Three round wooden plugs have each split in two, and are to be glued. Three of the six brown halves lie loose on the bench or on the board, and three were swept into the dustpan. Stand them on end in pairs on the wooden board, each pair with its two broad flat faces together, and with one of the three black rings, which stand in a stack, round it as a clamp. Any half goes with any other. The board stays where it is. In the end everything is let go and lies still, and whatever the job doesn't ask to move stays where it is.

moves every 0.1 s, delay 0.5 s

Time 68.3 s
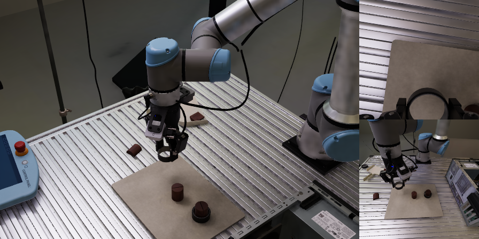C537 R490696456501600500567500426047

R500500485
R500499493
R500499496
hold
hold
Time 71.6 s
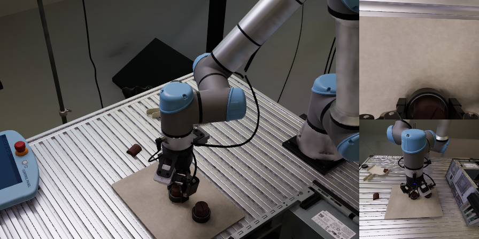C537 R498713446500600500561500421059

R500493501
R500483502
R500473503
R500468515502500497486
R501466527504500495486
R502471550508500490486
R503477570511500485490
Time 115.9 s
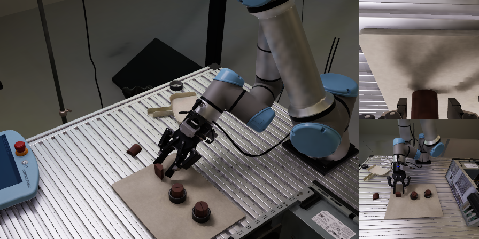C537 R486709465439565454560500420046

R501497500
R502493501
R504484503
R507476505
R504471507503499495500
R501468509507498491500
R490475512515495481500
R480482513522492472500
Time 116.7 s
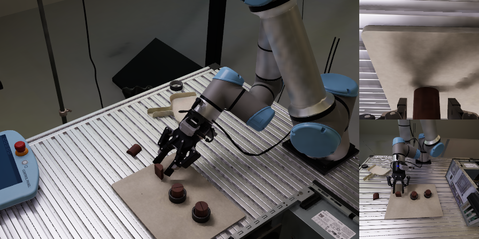C537 R486707466439565454560500420046

R470490515530489464500
R463495516537487458500
R458498517542485455500
R455499518546484454500
R453501519548484454500
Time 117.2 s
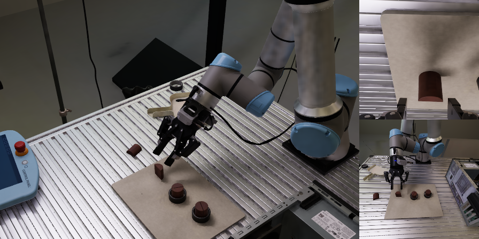C537 R485701469447574458562500421046

R452501519550484455500
R454501518548485459500
R456501516546485463500
R464501513538488471500
R471501510530490478500
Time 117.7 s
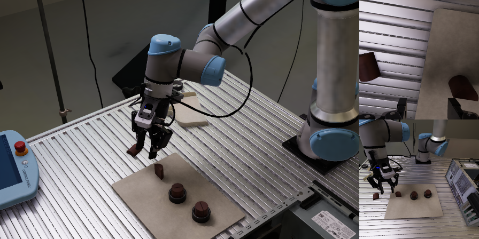C537 R472701475490599490572500431046

R481501506520493486500
R488501503512496491500
R494502501506498495500
R497502500503499497500
R499502500
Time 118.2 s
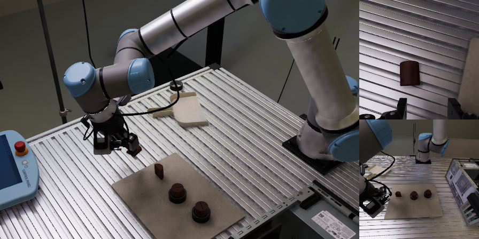C537 R459701480526589536581500442046

R500502500
R500502500
hold
hold
hold
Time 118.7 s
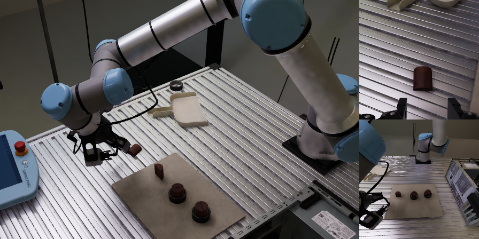C537 R457701481531583546583500444046

hold
hold
R502502503
R504505506
R510510516
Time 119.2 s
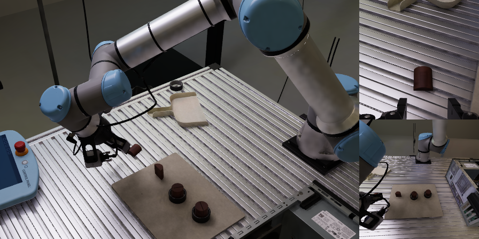C537 R457701481532583546583499445046

R515515524
R519520531
R522525535500499501500
R520526532
R517526527
R511522519
R507518512
R503513507
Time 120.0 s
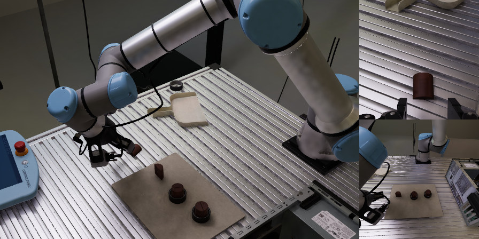C537 R460706486532583546583499445046

R502509504
R501506502500500500460
R501504501500500500460
R500502501500500500460
hold
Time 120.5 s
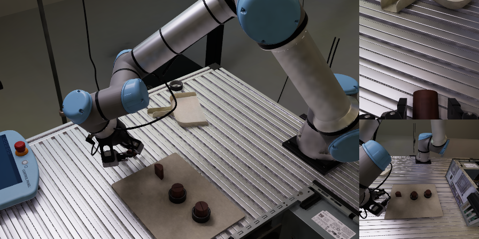C537 R464713493530583547584500445046

R500501501500500500462
R500500501500500500475
R500500500500500500475
R500500500500500500475
hold
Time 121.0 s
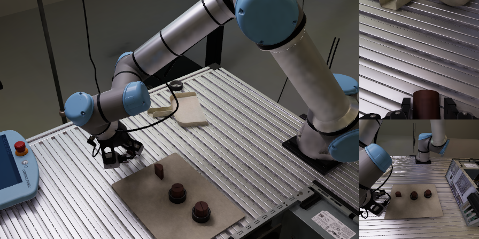C537 R464715493530583547584500445025

R500497500
R500493500
R501485498498497501490
R501477497497493502490
R502471493492483505490
R502470489487474507490
R504472483480463508490
R506475479475454509490
R507478476471447507490
R508479474468443505490
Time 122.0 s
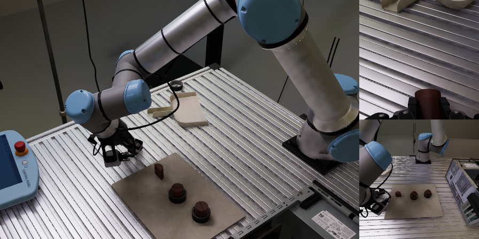C537 R465712493528584546586500448025

R509480473467441501490
R509480472466440498490
R510480472467439493490
R511480472468439489490
R513480472470439485490
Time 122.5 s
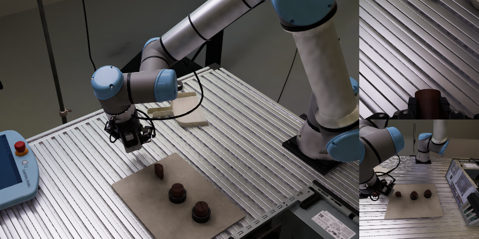C537 R467704487503596528600498495025

R512479473471440481490
R513478474474440477490
R513480474477440474490
R514482475481440471490
R514485475484440469490
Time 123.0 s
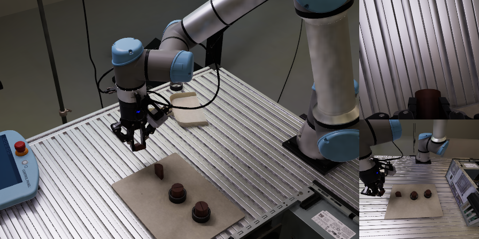C537 R470700479504600498586497551025

R515490476489440467490
R514495477493440465490
R514499478498440465490
R513502478502440465490
R511503480506444467490
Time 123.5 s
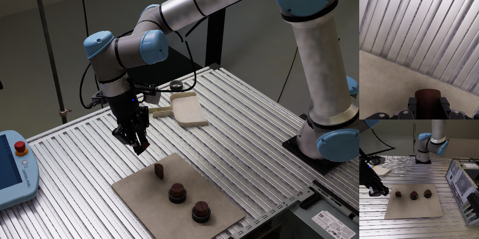C537 R474695472536592487538498592025

R510504481509447470490
R507503485509457477490
R505502488508467483490
R503501492505478489490
R501500495503487493490
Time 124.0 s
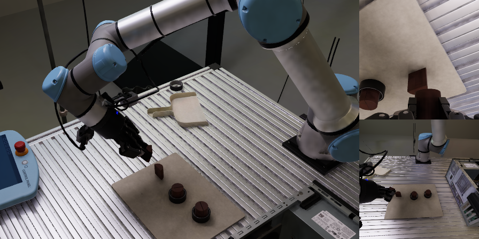C537 R479695465567571521471499596025

R501499497502493496490
R500499498501497498490
hold
hold
hold
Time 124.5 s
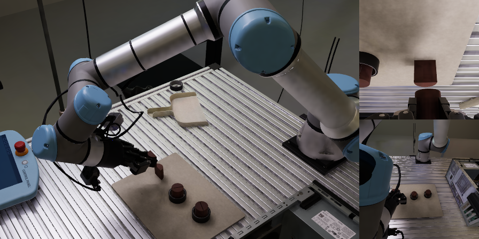C537 R480696462567557548442500582025

hold
hold
hold
hold
R500503500
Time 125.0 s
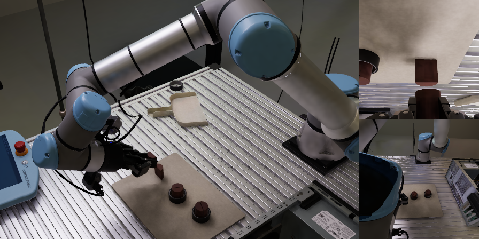C537 R480696461567555550440500580025

R501505500
R501513500500499500490
R501520500
R502527501500498500490
R503532501
R504531502
R504529503500498500490
R505523504
R506517505
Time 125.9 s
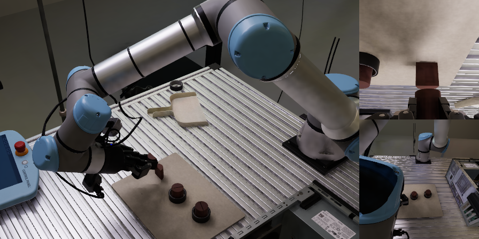C537 R480699461566555550440500580025

R506512505
R506509505
R505506505
R504505504
R503503503
